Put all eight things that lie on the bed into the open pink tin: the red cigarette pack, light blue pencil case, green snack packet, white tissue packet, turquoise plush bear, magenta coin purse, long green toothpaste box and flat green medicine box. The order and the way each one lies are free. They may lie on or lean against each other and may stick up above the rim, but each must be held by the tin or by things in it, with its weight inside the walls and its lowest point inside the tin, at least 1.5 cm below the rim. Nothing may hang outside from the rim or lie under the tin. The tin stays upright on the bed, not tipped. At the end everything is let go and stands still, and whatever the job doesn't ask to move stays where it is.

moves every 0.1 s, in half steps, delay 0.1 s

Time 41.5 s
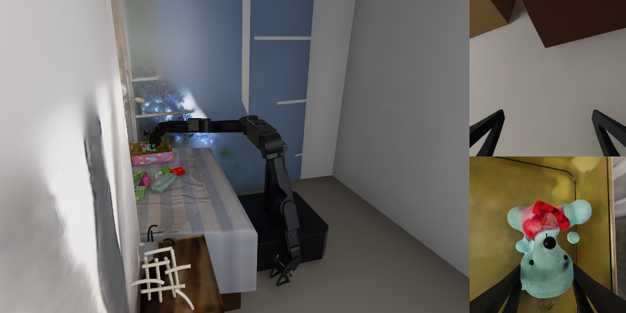C521 R340682770446584504465473590052e442637785 L552819581429558461476532592099e571715612

R495510505
R497516503
R498512501
R498506499
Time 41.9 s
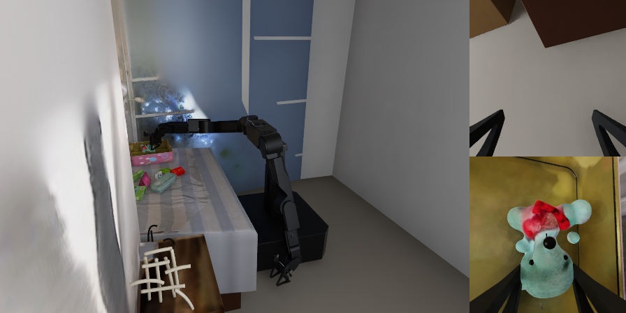C521 R340684771446584504465473590052e442637785 L552819581429558461476532592099e571715612

R496498501
R496498501
R496498499
R496498499
R496498499
R496498499
R496498501
R496498501
hold
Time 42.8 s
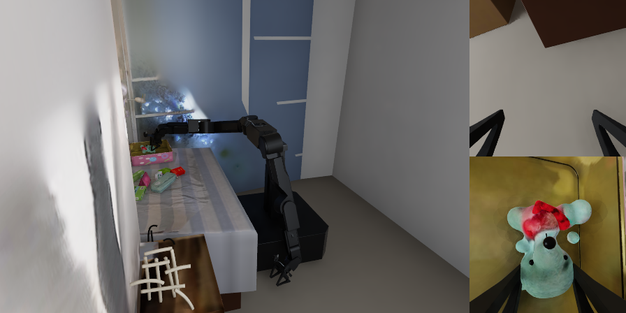C521 R340685771446584505466473590052e442638785 L552819581429558461476532592099e571715612

hold
R498498501
R498496501
R498496499500500500519
R498496499500500500519
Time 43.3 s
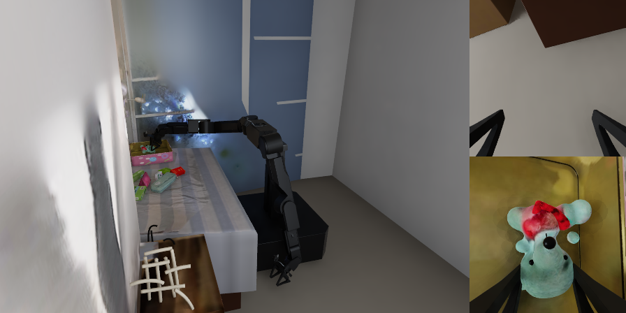C521 R340685771446584505466473590052e442638785 L552819581429558461476532592099e571715612

R498496501500500500517
R498496501
R498496501
R498496501
